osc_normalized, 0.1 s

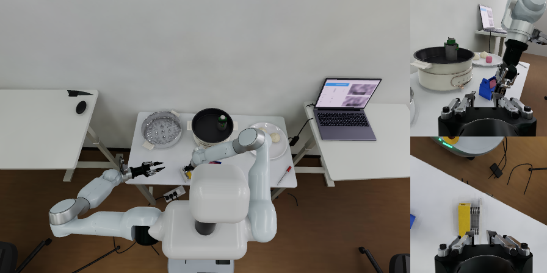R 405 115 93, 10 36 -93, -47 84 27, 24. L 399 255 201, 38 -88 -30, -90 -42 9, 29. Camera -128 10 1465, 50 -1 -86, 0 -100 1

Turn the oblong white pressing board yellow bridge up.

[0.000, 0.000, 0.000, 0.000, 0.000, 0.000, 0.43, 0.000, 0.000, 0.000, 0.000, 0.000, 0.000, 0.29]
